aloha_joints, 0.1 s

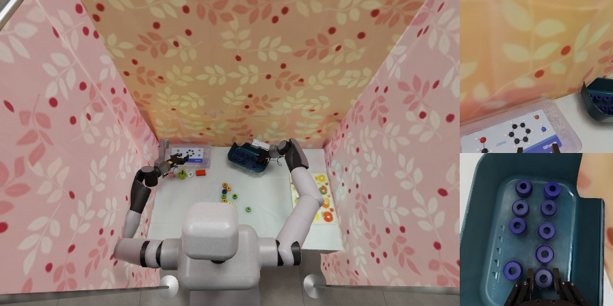R joints 64 35 -79 -43 28 13 59, 570 -210 30, 17 47 -86, 94 -34 0, 27. L joints -13 48 17 -101 -57 43 -8, 532 217 149, 68 -47 -56, -43 -88 20, 41. Camera -90 -34 1338, 47 0 -88, -1 -100 0
[-0.220, 0.834, 0.297, -1.767, -0.997, 0.743, -0.131, 0.58, 1.122, 0.607, -1.384, -0.751, 0.486, 0.225, 1.028, 0.38]

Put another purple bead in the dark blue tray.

[-0.220, 0.834, 0.297, -1.767, -0.997, 0.743, -0.131, 0.60, 1.111, 0.594, -1.386, -0.729, 0.484, 0.212, 1.022, 0.21]
